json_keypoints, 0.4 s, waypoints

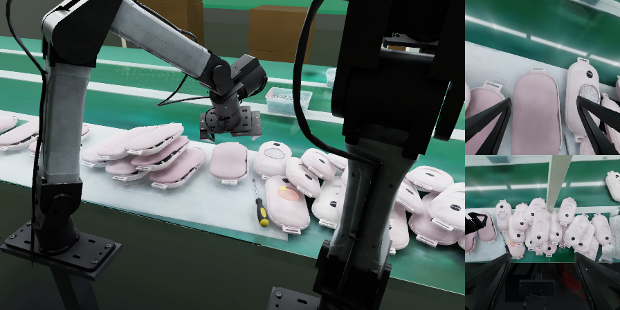R 274 -294 305, 46 1 -89, -1 -100 -2, 98. L 392 44 78, 58 8 -81, 27 -96 10, 98. Camera -333 -197 465, 82 27 -50, 32 -95 1
{"right": {"points": [218.4, -295.7, 411.0, 274.5, -234.9, 305.9, 273.2, -353.1, 303.3]}, "left": {"points": [322.3, 34.8, 175.2, 407.9, -12.5, 83.9, 375.5, 100.5, 71.5]}}

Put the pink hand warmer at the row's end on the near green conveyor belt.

{"right": {"points": [218.4, -295.7, 411.0, 274.5, -234.9, 305.9, 273.3, -353.1, 303.4]}, "left": {"points": [331.0, 33.6, 170.9, 416.6, -11.2, 78.3, 384.2, 102.1, 69.0]}}
